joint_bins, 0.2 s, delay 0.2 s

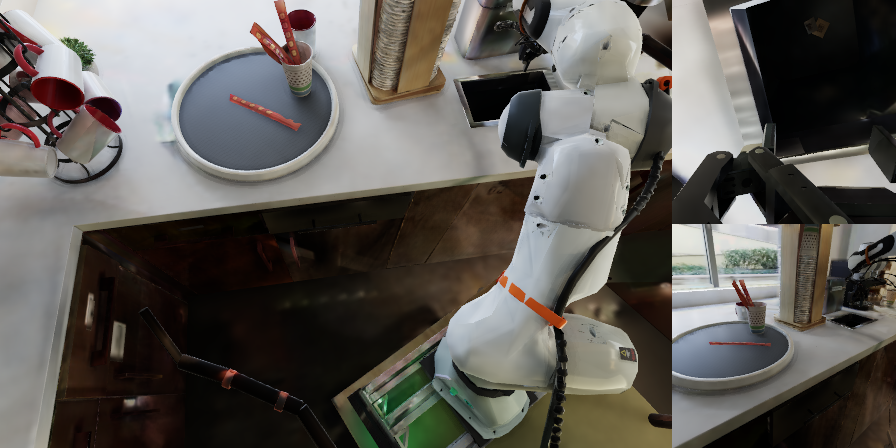R joints -41 52 -18 -59 9 116 -14, 485 -636 68, -1 -12 -99, 66 75 -10, 69. Camera 115 271 817, 35 -22 -91, -55 -84 -1

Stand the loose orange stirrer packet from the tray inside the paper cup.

128 128 128 128 128 128 128 203
